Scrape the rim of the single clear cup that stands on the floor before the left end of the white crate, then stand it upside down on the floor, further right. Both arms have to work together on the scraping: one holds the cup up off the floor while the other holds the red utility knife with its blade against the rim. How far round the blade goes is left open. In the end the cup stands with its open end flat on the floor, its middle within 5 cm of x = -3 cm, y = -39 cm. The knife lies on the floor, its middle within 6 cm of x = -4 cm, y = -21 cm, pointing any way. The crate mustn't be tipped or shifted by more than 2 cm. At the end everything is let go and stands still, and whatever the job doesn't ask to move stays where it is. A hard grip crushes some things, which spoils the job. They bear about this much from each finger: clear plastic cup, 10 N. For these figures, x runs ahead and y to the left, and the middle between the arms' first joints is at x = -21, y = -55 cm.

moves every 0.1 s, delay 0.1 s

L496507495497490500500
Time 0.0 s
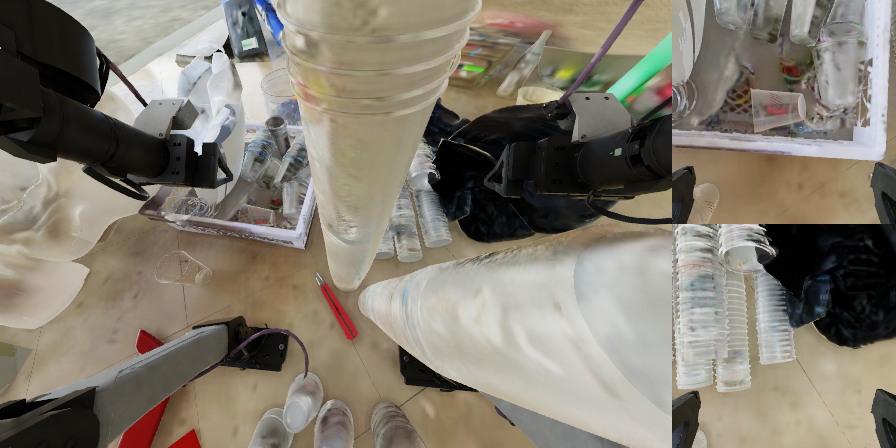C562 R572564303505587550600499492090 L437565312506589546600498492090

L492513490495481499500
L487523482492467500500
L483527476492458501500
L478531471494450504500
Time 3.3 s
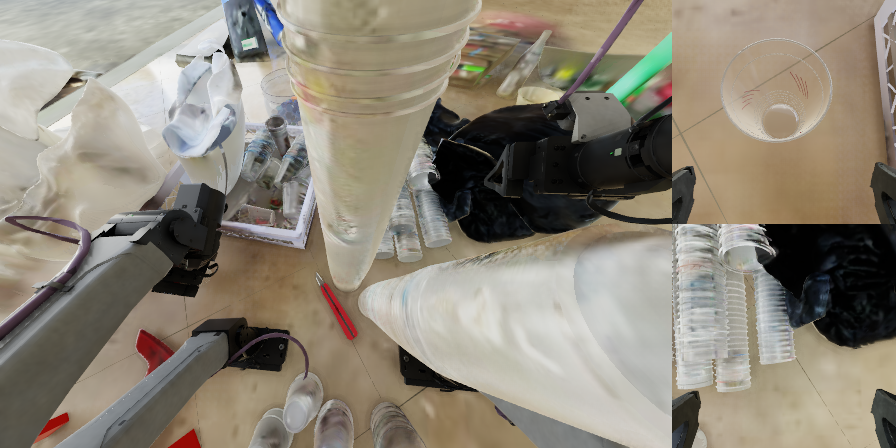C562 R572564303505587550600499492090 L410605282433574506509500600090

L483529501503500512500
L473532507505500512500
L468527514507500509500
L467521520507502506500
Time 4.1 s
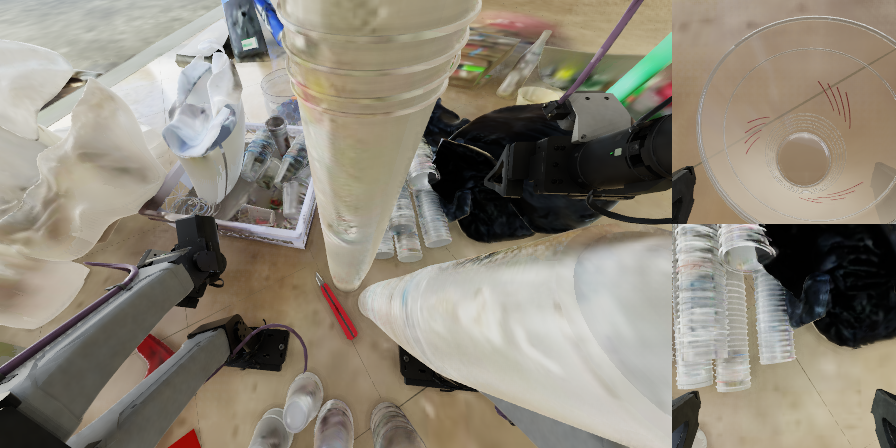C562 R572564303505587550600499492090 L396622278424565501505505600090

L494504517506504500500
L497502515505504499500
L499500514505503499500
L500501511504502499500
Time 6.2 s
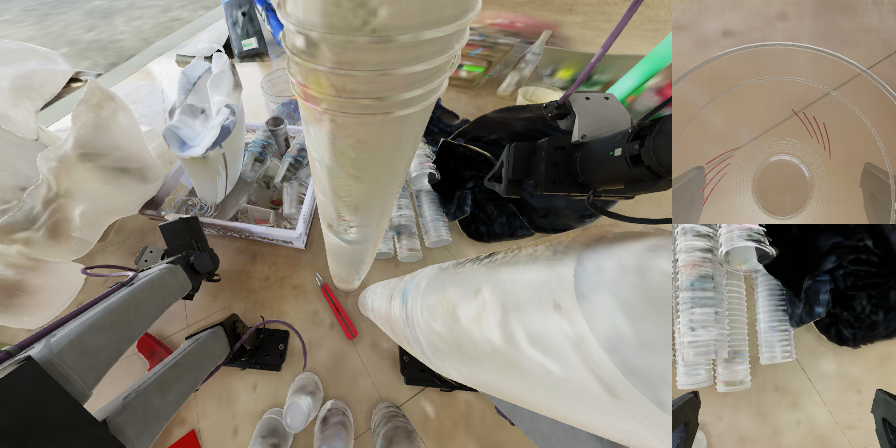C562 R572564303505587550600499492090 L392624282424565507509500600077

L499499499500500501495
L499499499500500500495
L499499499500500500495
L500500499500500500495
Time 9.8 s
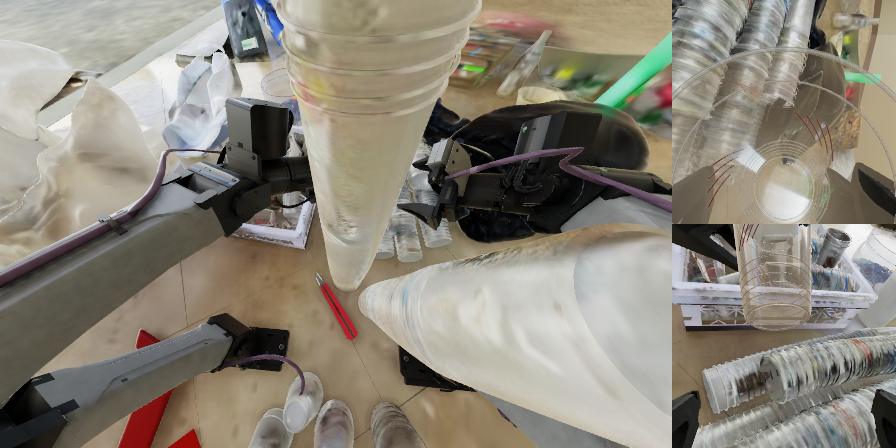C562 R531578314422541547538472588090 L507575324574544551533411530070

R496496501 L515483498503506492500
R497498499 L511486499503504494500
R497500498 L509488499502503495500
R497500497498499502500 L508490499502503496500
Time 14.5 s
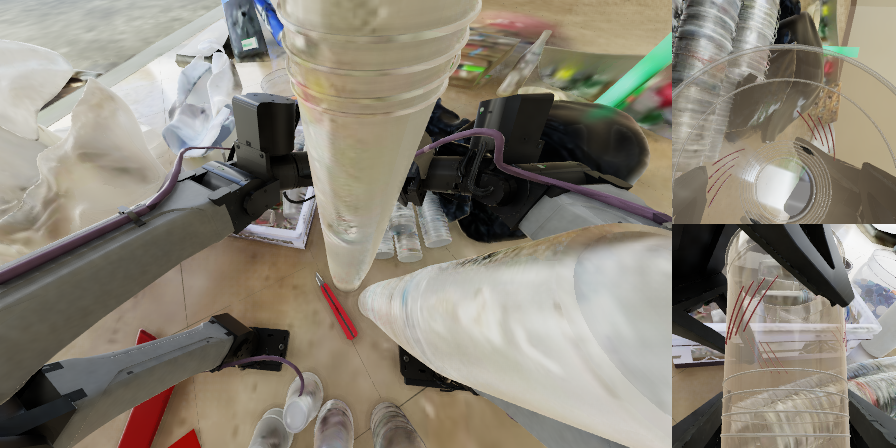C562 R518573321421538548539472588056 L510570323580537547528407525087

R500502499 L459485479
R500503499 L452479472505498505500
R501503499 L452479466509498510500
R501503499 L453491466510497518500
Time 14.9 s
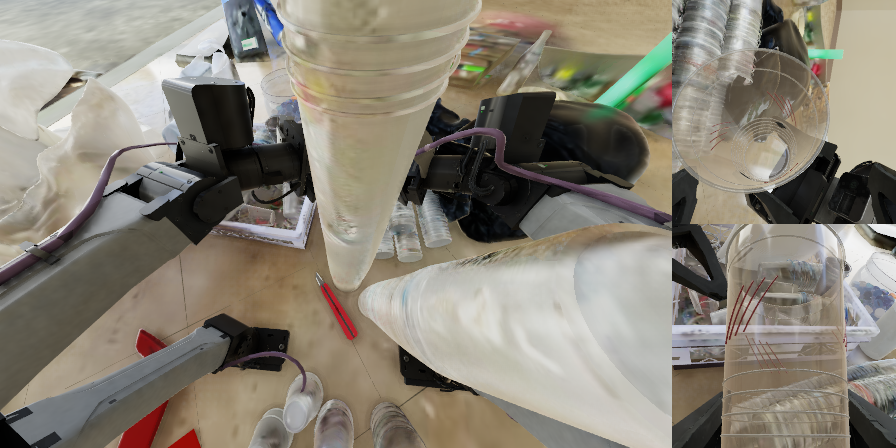C562 R518573321421537548539472587056 L497558317579531553527405516087

R500503499 L453504471510494524500
R500503499 L455525476506494532500
R500503499 L455541478503493538500
R500503499 L456554475499497545500
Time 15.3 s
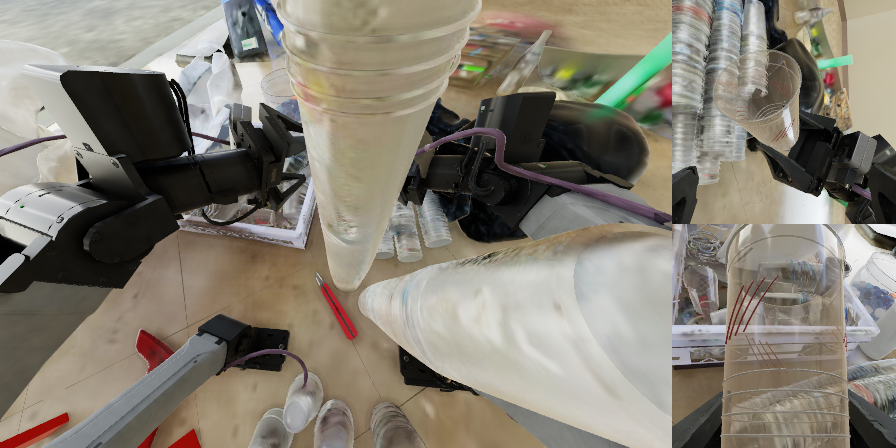C562 R518573321421537548539472587056 L485557309569540561548412504087

R501503499 L456560471498501549500
R501503499 L460562463498510553500
R500503499 L464562455497518555500
R500503499 L468559448497526554500
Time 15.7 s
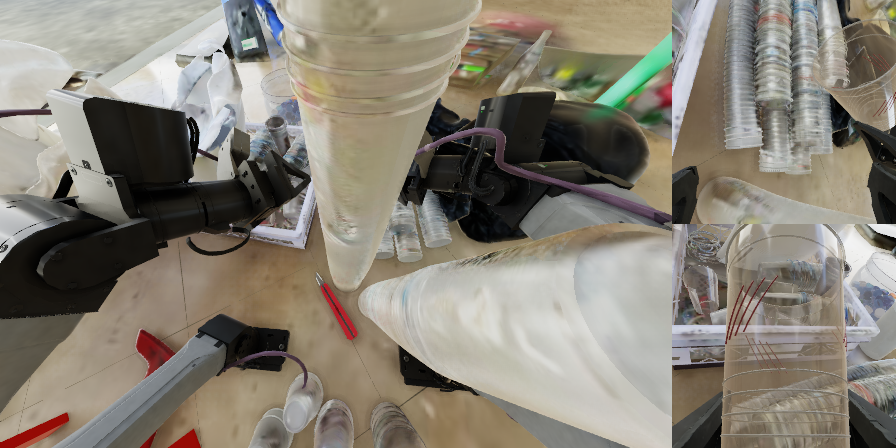C562 R518573321421537548539472587056 L477570300549565557581441497087

R500503499 L468558444497531553500
R500502499 L468554442499536549500
L467552440499540546500
L469546443502543542500
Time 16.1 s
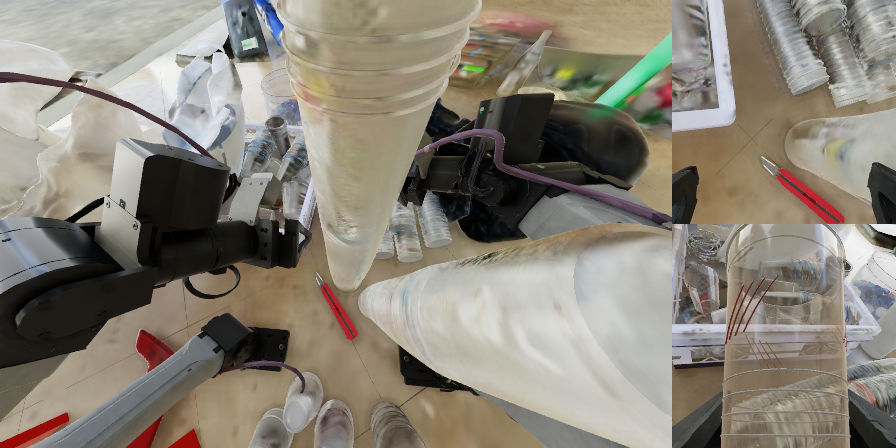C562 R518574321421538548539472588056 L474582285536582545591480462087

L471541446503545538500
L475537452505547533500
L479535459506548531500
L488533466507549527500
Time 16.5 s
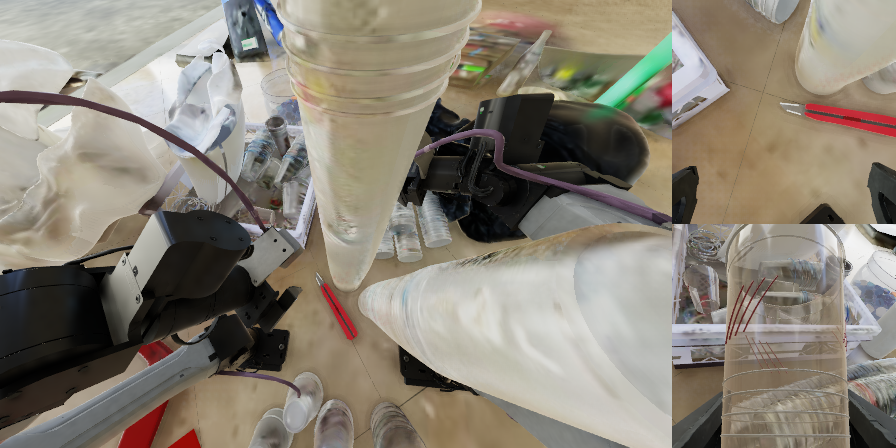C562 R518574321421538548539472588056 L472590269533588535561508421087

L495531471507550525500
L503529476508550523500
L509527479510551522500
L515530482512551522500
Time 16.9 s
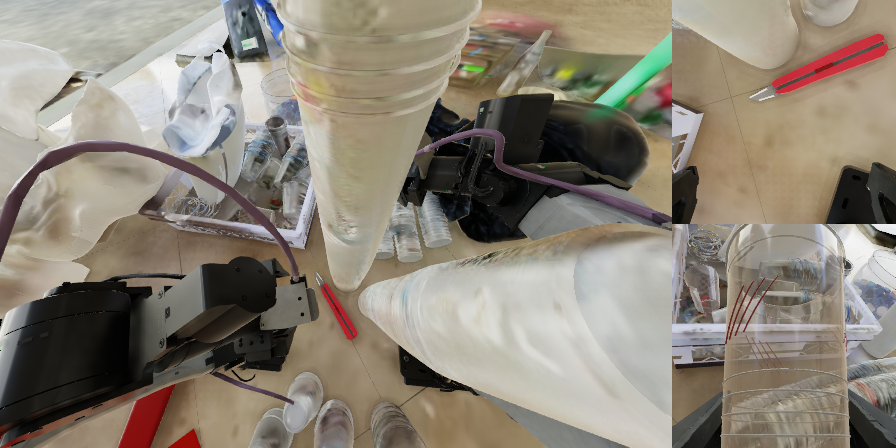C562 R518574321421538547539472588056 L476597259534591523507522403087

L518531485513550521500
L518535489516549520500
L517538491517548520500
L516544494517543518500
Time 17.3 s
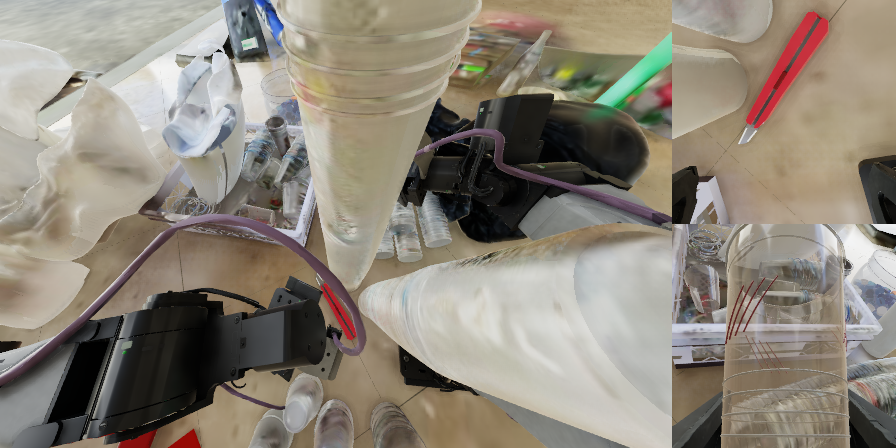C562 R518574321421538547539472588056 L485606253528594518451530418087

L516548496516538517500
L510539502512524511500
L506528506508513506500
L500514508506505502500
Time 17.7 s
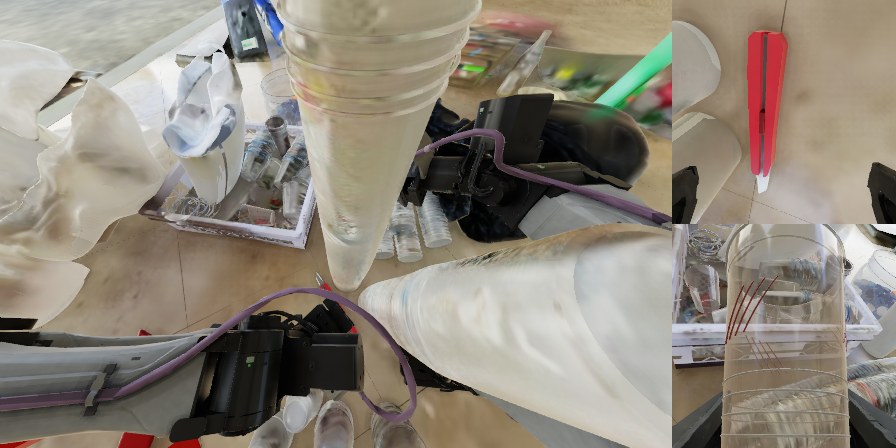C562 R518574321421538547539472588056 L491618251521596520425529441087

L495508507504501502500
L489508506504500505500
L485509506503499506500
L483510505503499507500
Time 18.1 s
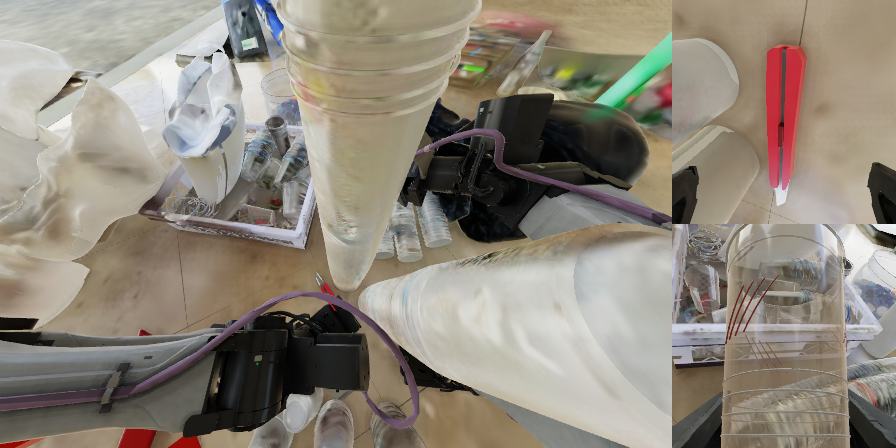C562 R518574321421538547539472588056 L494618251526594521424533444087

L483510505503498507500
L485508504502498506500
L489505503501499505500
L492503502501499503500
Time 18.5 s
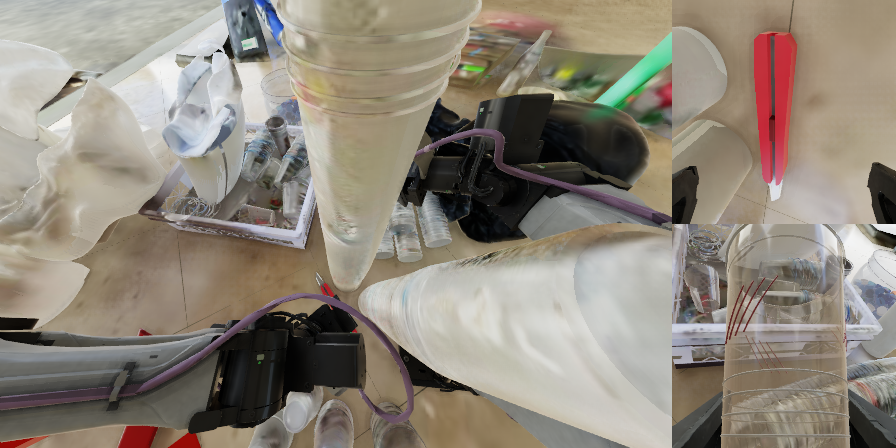C562 R518574321421538547539472588056 L491620252522595523423531444087

L495502501
L497501501
hold
hold
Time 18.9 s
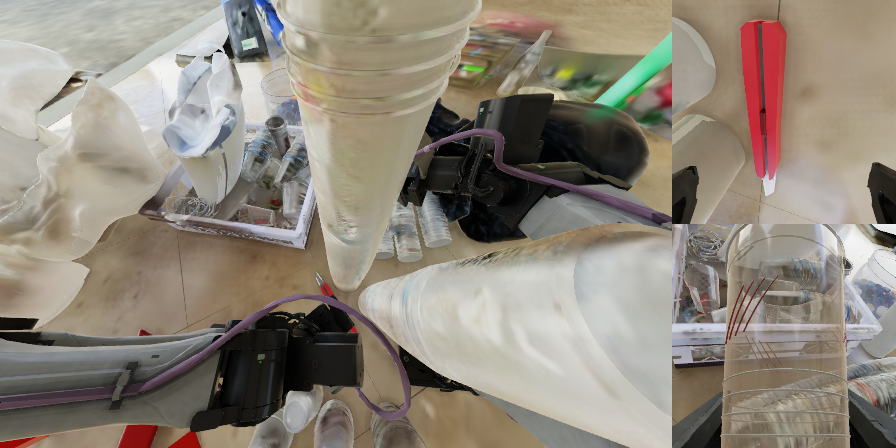C562 R518574321421538548539472588056 L490620252520595524423530444087

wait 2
L506504498503499505491
L512509497508499510491
L523516496514498517482
L532520496519497520482
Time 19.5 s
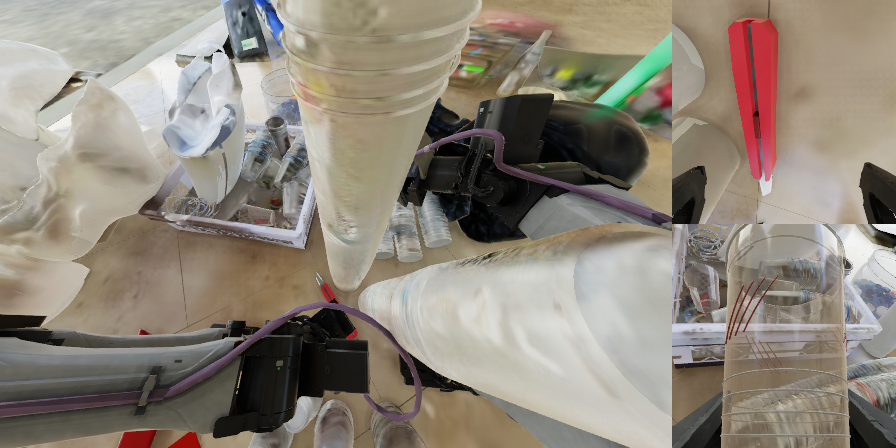C562 R518574321421538548539472588056 L492625251508595529419523446072

L530521501517497513482
L521521507513497506482
L511517510508497501487
L510515509505498499494
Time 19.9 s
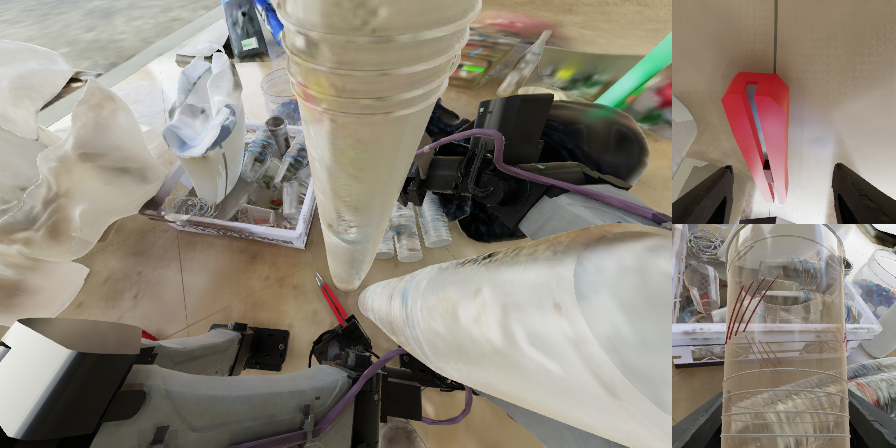C562 R518574321421538548539472588056 L498633251493590542417518448046

L509512507503499498500
L507510506
L504507505
L502505504
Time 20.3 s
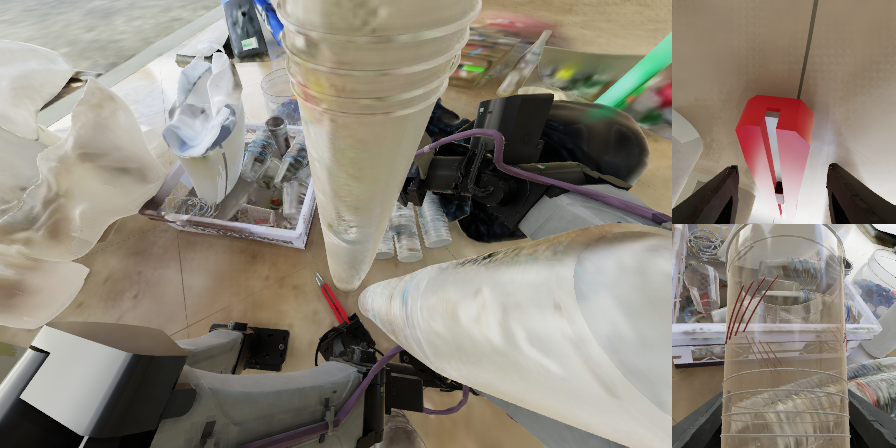C562 R518574321421538548539472588056 L500636252495590543418521447045

L501503503
L500503502
L499503502
L499503502
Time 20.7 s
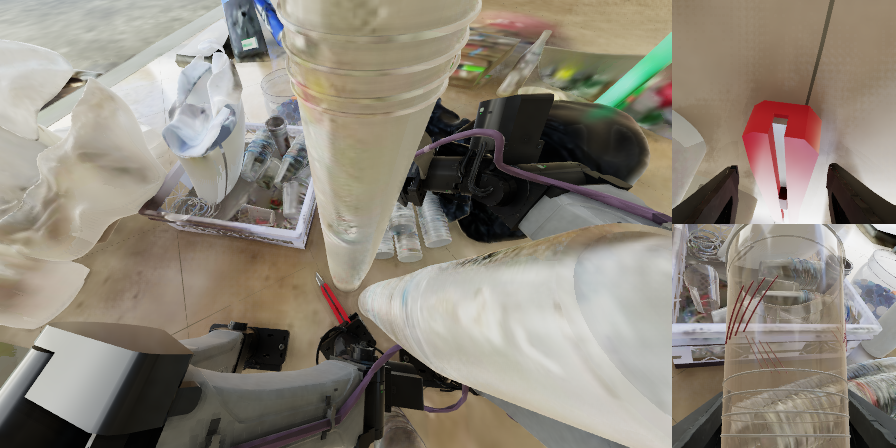C562 R518574321421538548539472588056 L501636252495590544418521447045

L499502502
L499501502
hold
hold
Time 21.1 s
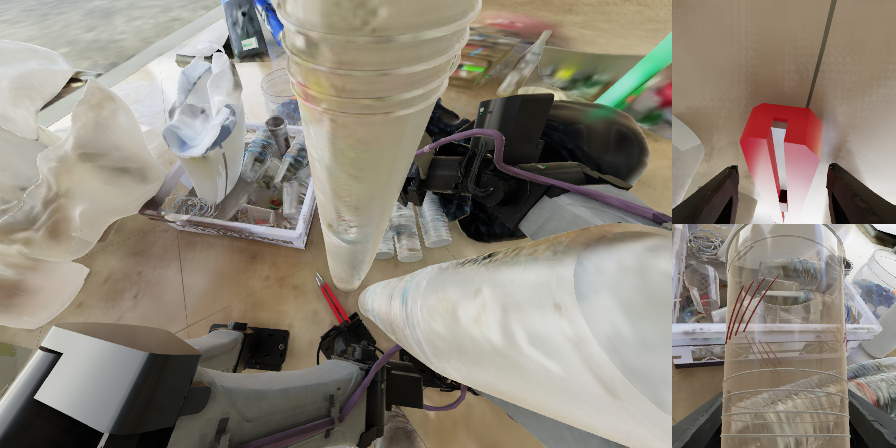C562 R518574321421538548539472588056 L501637253494589544418521447045

hold
hold
L499501499500500500491
L499501499500500500491
L499501499500500500482
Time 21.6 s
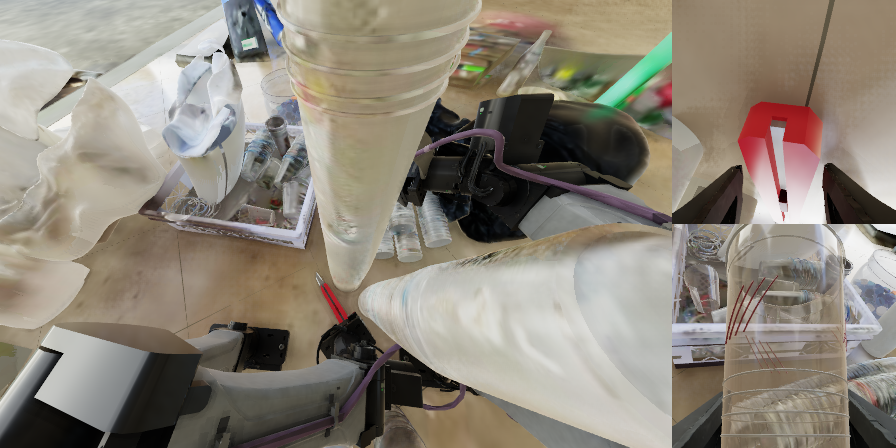C562 R518574321421538548539472588056 L500637253494589544417521447036

L500500499500500500482
L499498498500500500482
L497495497500500500483
L491488493500500500491
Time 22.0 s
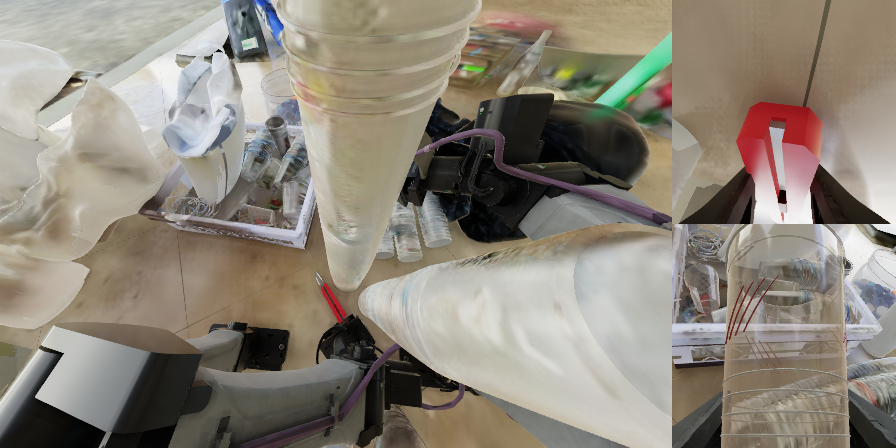C562 R518574321421538548539472588056 L500637253494589545417521447027

L485480490500500500491
L471470503503497499491
L460463518507493499490
L448461530509490501490
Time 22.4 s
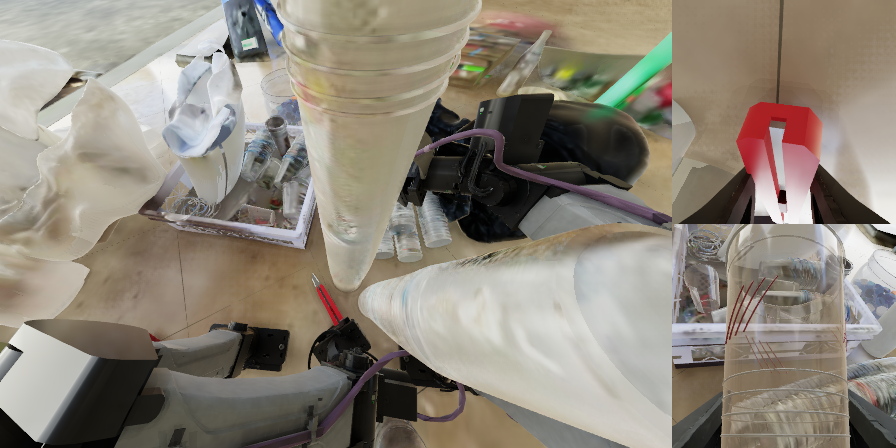C562 R518574321421538548539472588056 L495631253496589545418523447027

L443460536510489503490
L442461535508485503490
L442462532506482502490
L444463528503476499490
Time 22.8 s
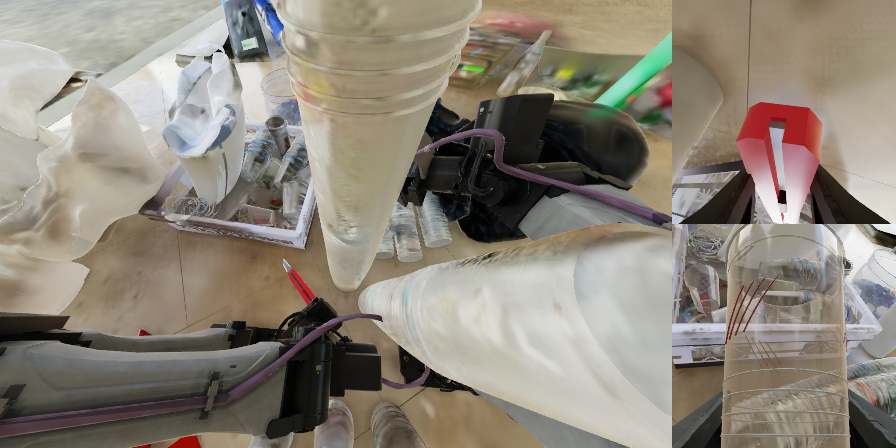C562 R518574321421538548539472588056 L479619264490586550429528436027

L444465524501471496490
L447467518500464492490
L452468513499460489490
L462469509499456484490
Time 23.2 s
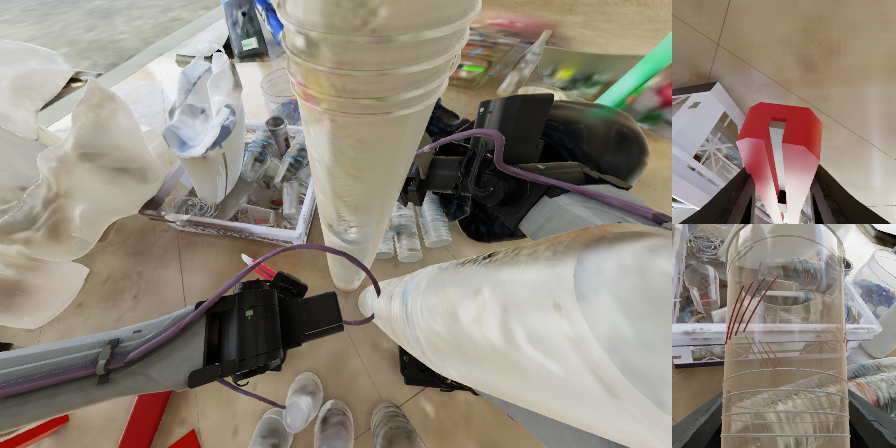C562 R518574321421538548539472588056 L462610272479587545460534415027

L468470506500454481490
L477472506502453478490
L484473508503452477490
L492473513504452475490
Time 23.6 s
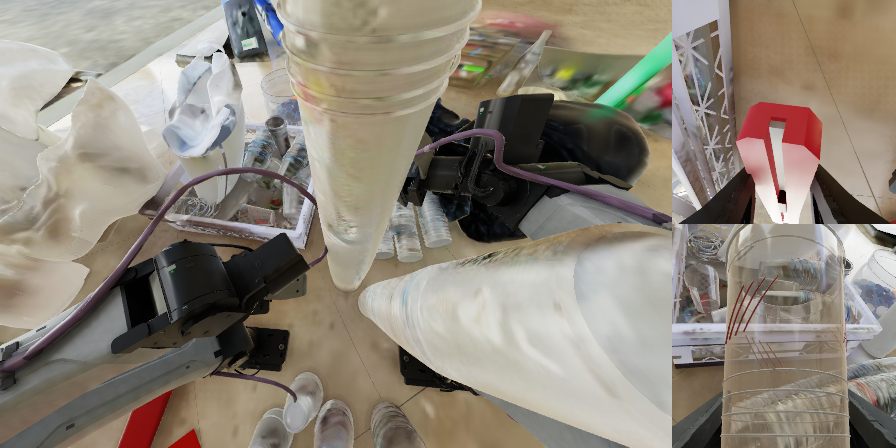C562 R518574321421538548539472588056 L452602276475591534514538409027

L496472517505451474490
L500472522506451473490
L502472525506451472490
L503472529507452471490
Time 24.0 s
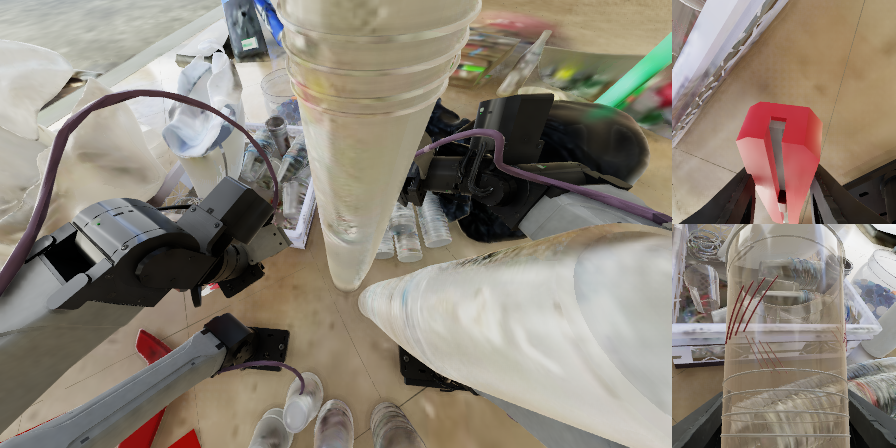C562 R518574321421538548539472588056 L448594283480594527566533433027

L503471531507452471490
L503471535507451470490
L503471538508451470490
L502470540508451469490
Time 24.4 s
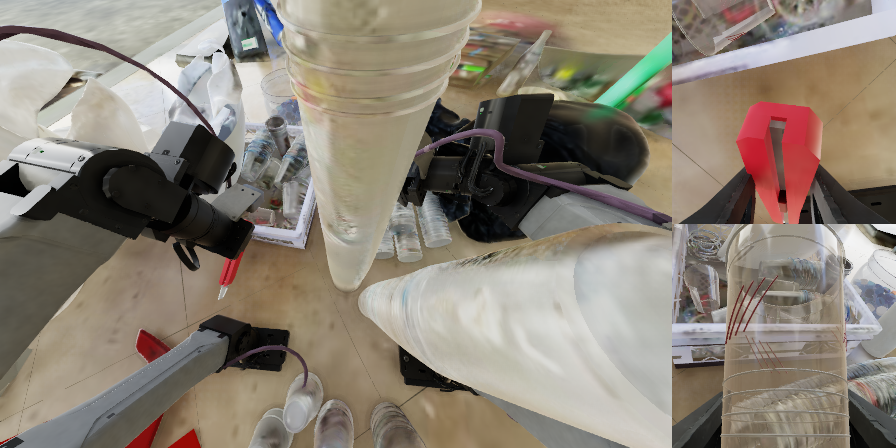C562 R518574321421538548539472588056 L445588293491597521596514477027

L502470542508451468490
L502470545508450467490
L502471547507451467490
L504472548506451466490
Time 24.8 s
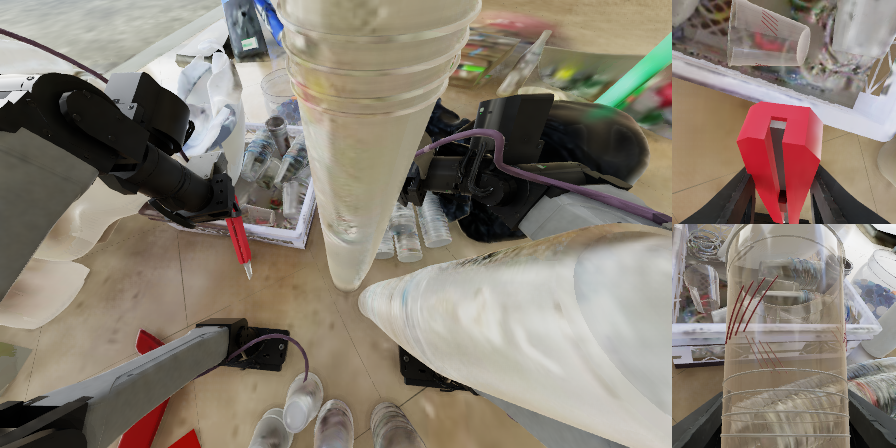C562 R518574321421538548539472588056 L441582305505597523595488529027

L506473549505452464490
L511477549503452462490
L515479549501453461490
L524481546497455459490
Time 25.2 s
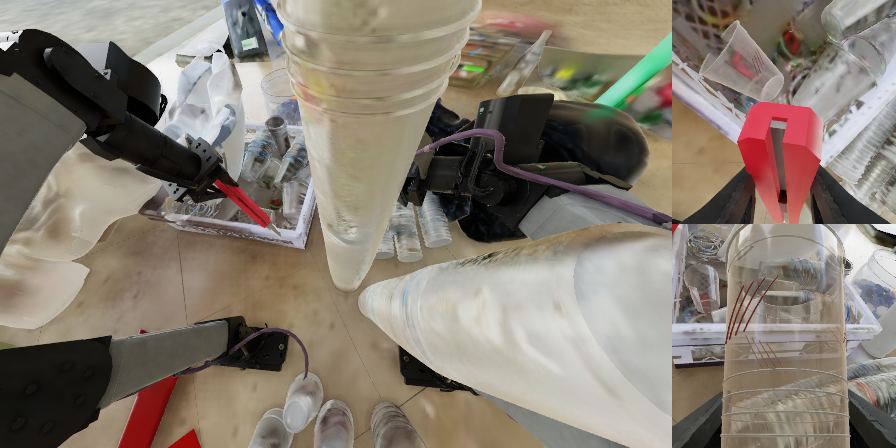C562 R518574321421538548539472588056 L441579318522593529562464570027

L529482543494457458490
L541484532488460457490
L549485522484463456490
L546485512489475466490
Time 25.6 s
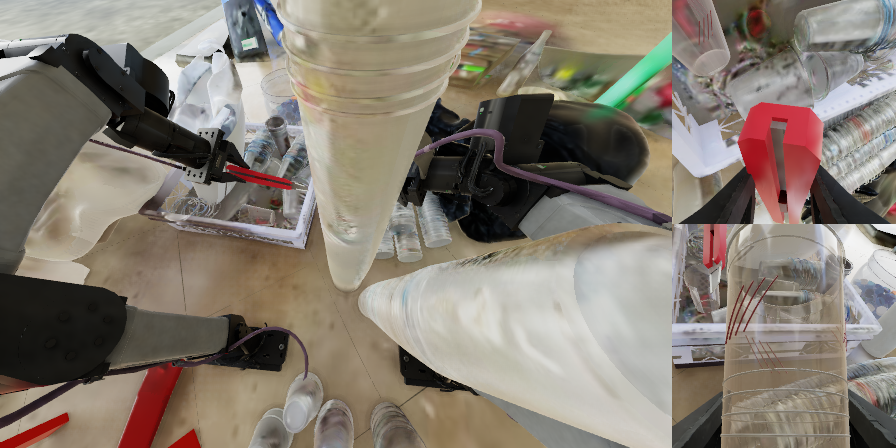C562 R518574321421538548539472588056 L448580328542586530513462592027

L542486504495485477490
L529488501499493486490
L519485501502496491490
L512480503505498493490
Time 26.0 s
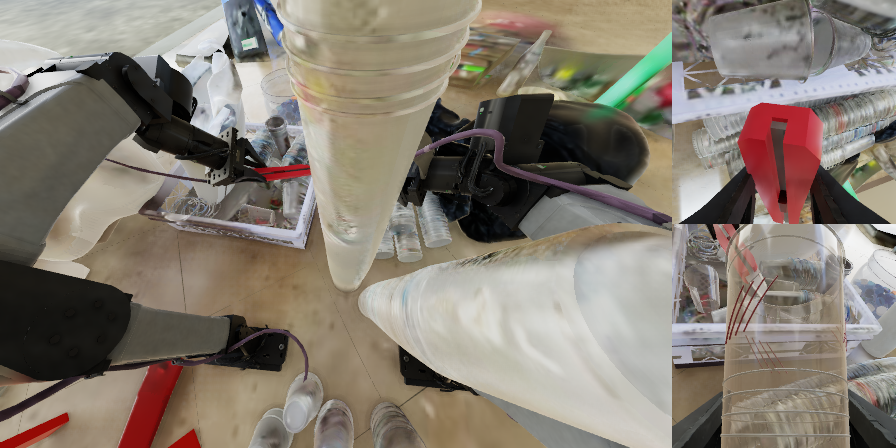C562 R518574321421538548539472588056 L456581328550582528495470595027

L510480502506500494490
L510481501506501495490
L510481501506501495490
L508483501506501496490
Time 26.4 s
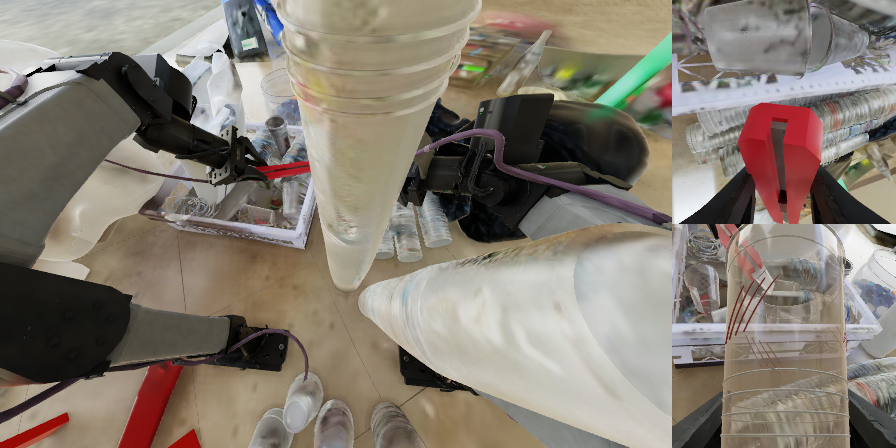C562 R518574321421538548539472588056 L457580328552580530494469595027

L506487501505501497490
L503493502503501499490
L501497502
L500499502
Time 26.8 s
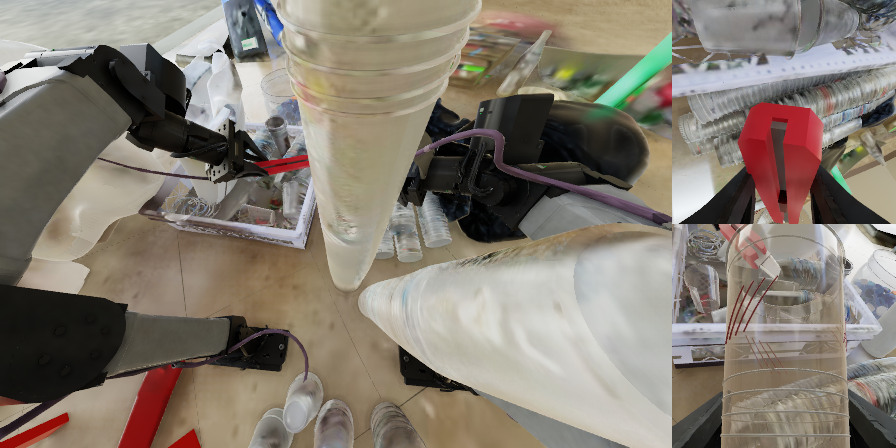C562 R518574321421538548539472588056 L459576328555577532494466594027

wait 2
L499502501
L499502501
L499502501
L499502500
L499503500
L499503500
L499503500
L508503493490499501490
L516504486481498502490
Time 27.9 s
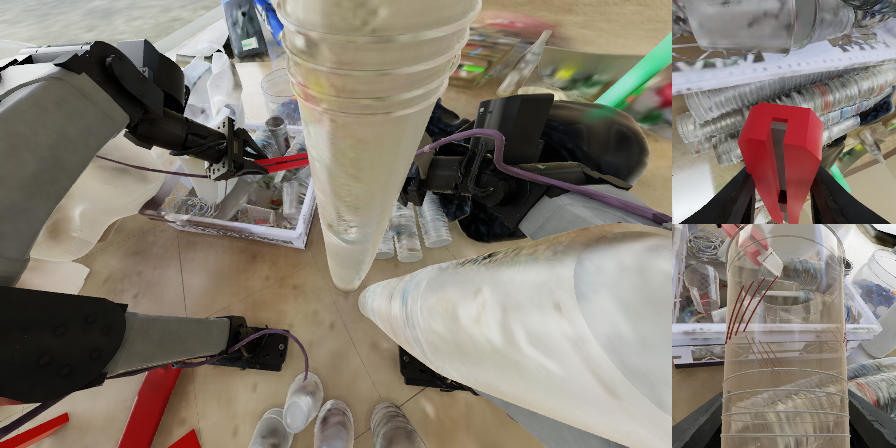C562 R518574321421538548539472588056 L459576329554578532494466594027

L517506485482498502490
L513509484487497501490
L503512486492496501490
L498514491496497500490
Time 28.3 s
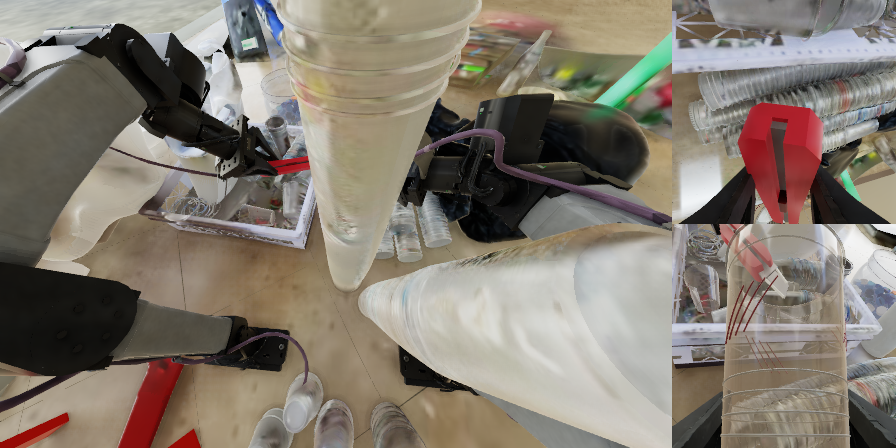C562 R518574321421538548539472588056 L465577327554581522495477597027

L498513496501498499490
L499510501506499498490
L501506505509500497490
L502505507510501497490
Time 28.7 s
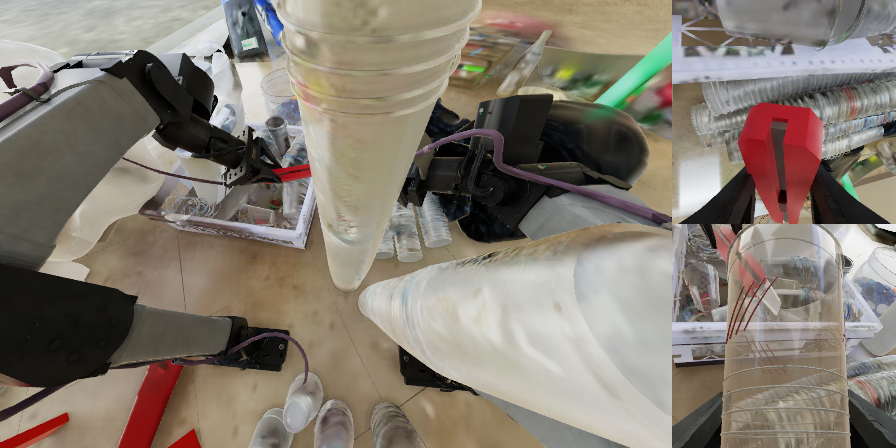C562 R518574321421539548540473588056 L466581327555580524494475597027

L502505509510501496490
L502504510511502496490
L503502510512502496490
L503501510513502496490
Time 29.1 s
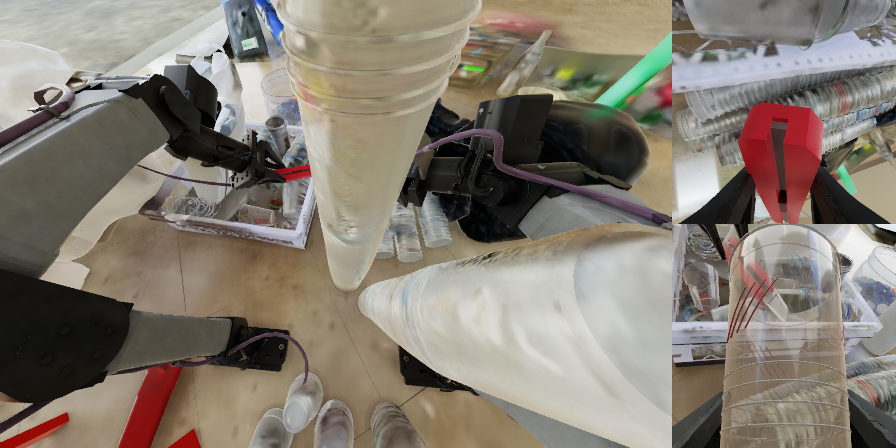C562 R518574321421539548540473588056 L467584330559576529495468594027

L503500510513502496490
L503498511513502495490
L503498512514502495490
L503497513514502495490
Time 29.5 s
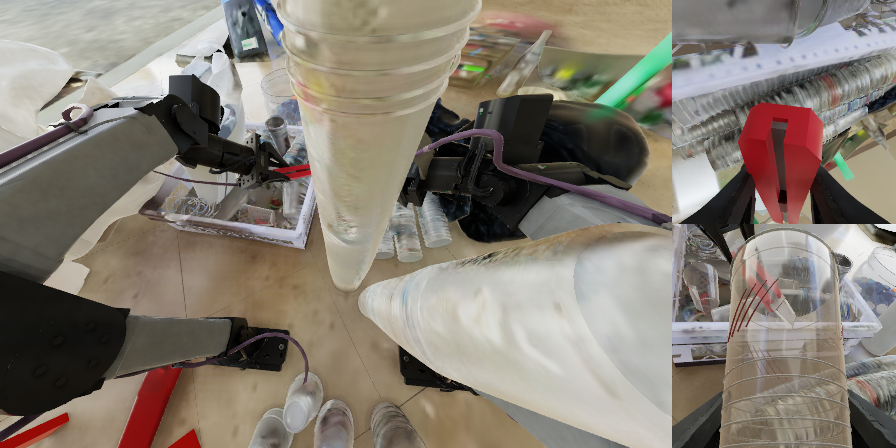C562 R518574321421539548540473588056 L469586333562570535495459591027

L503496512514502496490
L502495513515502496490
L503495513515502496490
L503495512515502496490
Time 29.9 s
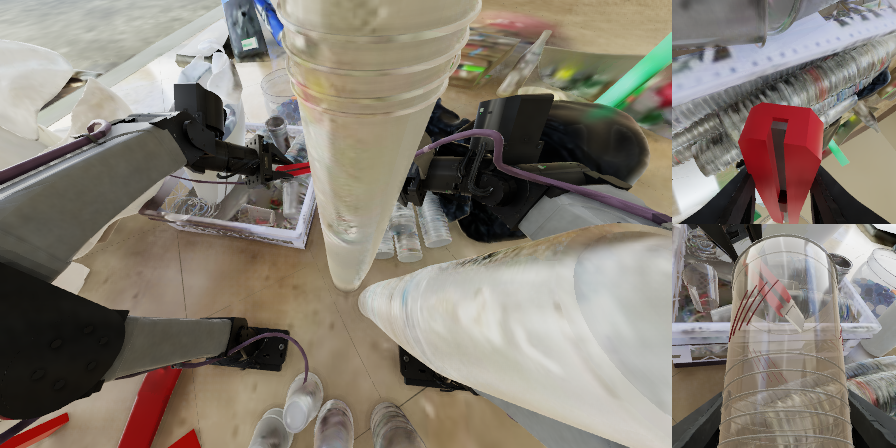C562 R518574321421538548540472588056 L470587336566564540495451587027

L501494510512501497490
L500493507509500498490
L498492505507499499490
L498494502505499499490
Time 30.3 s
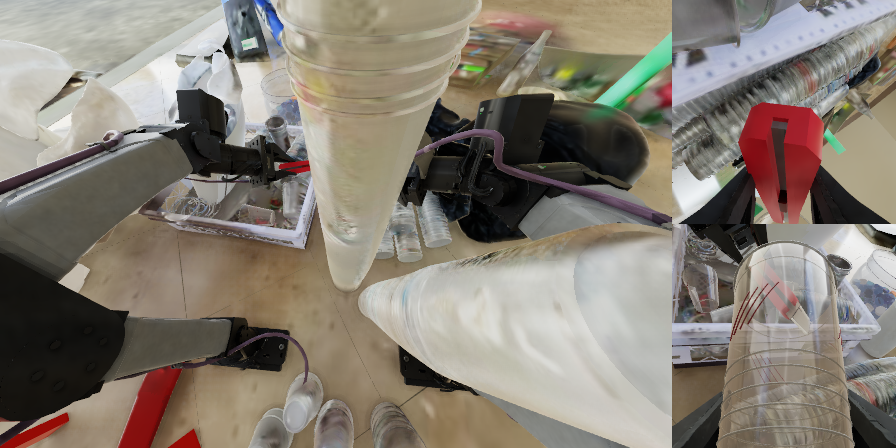C562 R518574321421538548539472588056 L471587338568559543496445583027

L498495500504499500490
L498496499503499500490
L498496500
L498497500
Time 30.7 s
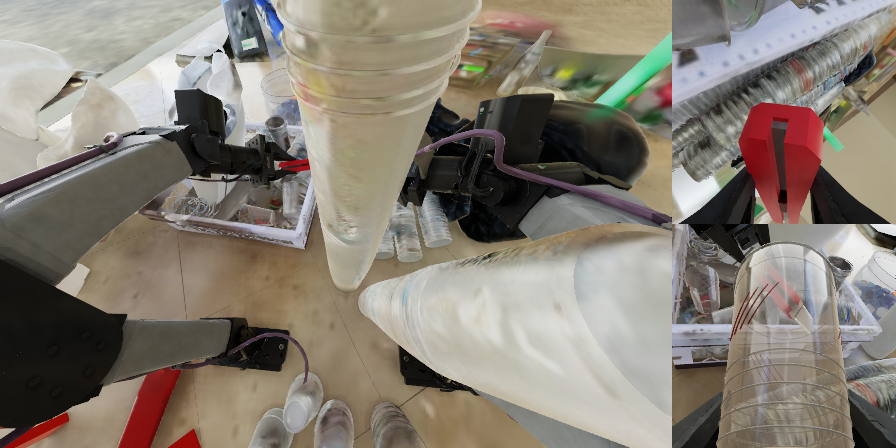C562 R518574321420538547539472588056 L471586338568558545496442582027

L498499500
hold
hold
hold
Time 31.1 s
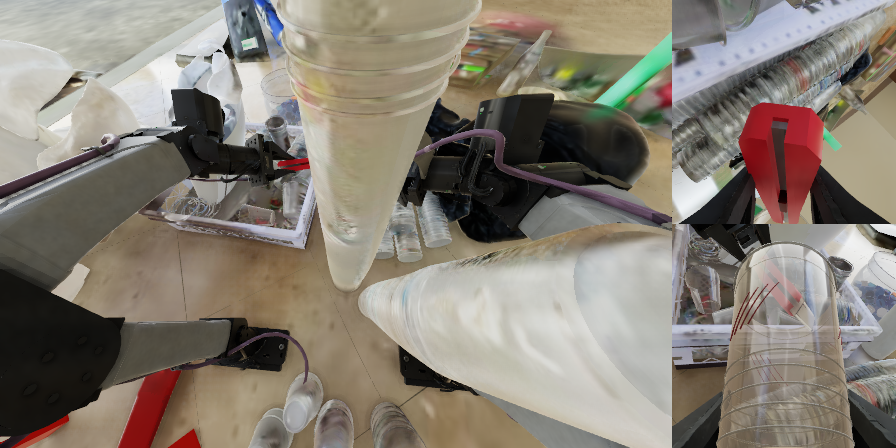C562 R518574321420538547539472588056 L471585338568558545495442581027

hold
L493499503
L487497505
L478494509
L474491511
L466497499496503502490
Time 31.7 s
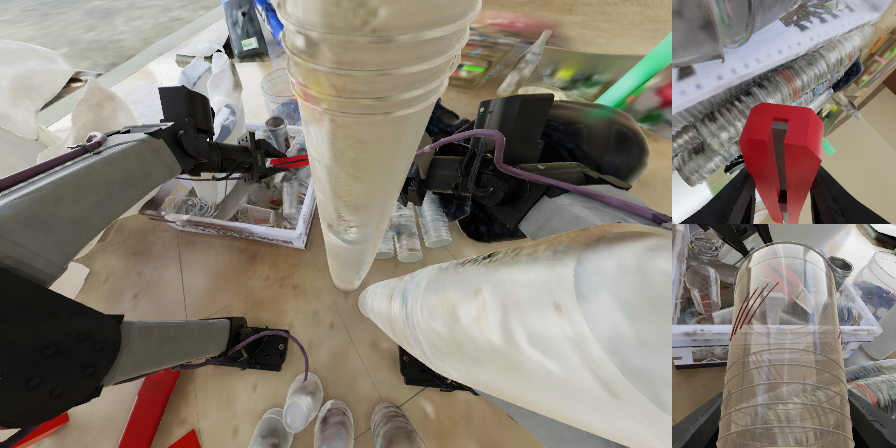C562 R518574321420538547539472588056 L463583341565557549492440580027

L460506483492503504490
R501500502495504503500 L455514461487503507490
R501500504491506506500 L453518448483503509490
R501499506484511511500 L454520435480504511490
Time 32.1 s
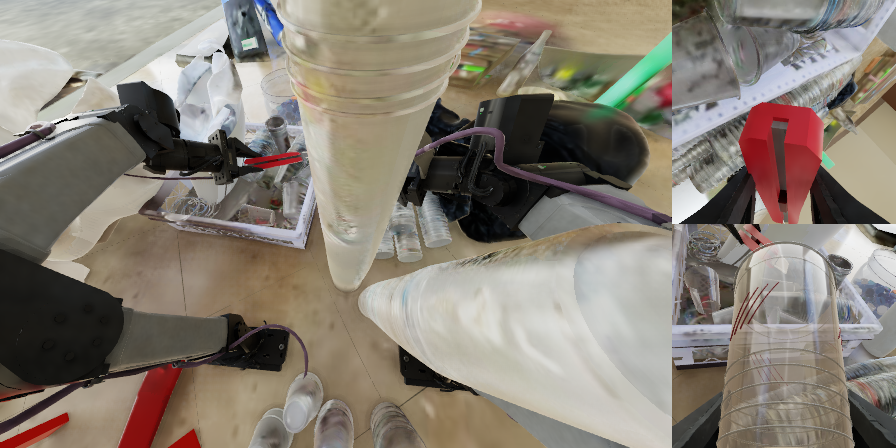C562 R518574321421538548542476588056 L446585335560565547493446584027

R500498509480514515500 L455520427479505513490
R500496511475517520500 L457521421476507513490
R500496513472520523500 L460522417475508512490
R501497515468522527500 L462529417471509508490
